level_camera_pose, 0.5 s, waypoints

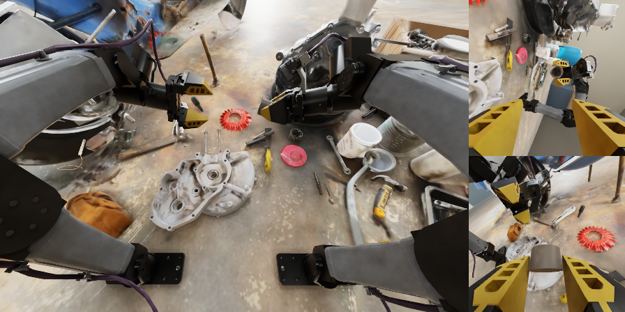R 82 279 307, -89 39 24, 40 37 84, 42. L -76 265 305, 96 29 4, 28 -94 20, 67. Camera 531, -1 86 51, 100 1 0
R521570327411539524540537584042 L481566326596529504528406520067

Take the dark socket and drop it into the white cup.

R562578328454578543589537527000 L466564322569571515572432491068
